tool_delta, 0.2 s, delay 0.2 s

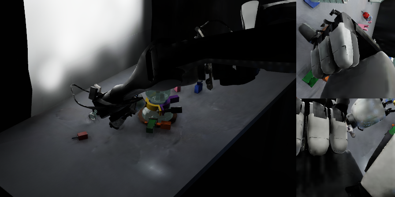R 56 465 1018, -30 49 82, 93 -3 36, 76, tips 40 126 70, 44 22 78, 27 74 5, 40 74 -9, 51 73 -27. L -95 708 1053, 3 100 5, 54 -6 84, 31, tips 35 -102 69, 35 -44 71, 12 -75 5, 24 -76 -10, 38 -77 -26. Camera 737, 0 51 86, 100 0 0

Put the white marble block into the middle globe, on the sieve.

R500500500500500500505t500500500i500500500r500500500 L500500508499500500469t501509497i500492497l500500500
